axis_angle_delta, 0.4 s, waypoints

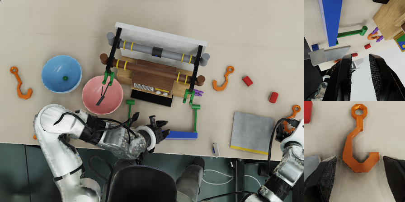R 285 -426 19, 67 -23 -71, -34 -94 -1, 57. L 223 -24 123, 49 -51 -71, 87 32 37, 21. Camera 77 -5 940, 26 3 -97, 13 -99 0

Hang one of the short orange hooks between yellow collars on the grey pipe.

right position: 0.5 -0.2 -0.9; rotation: 0.15 0.79 0.59 0.3; gripper: 5.6
left position: 0.0 0.0 0.0
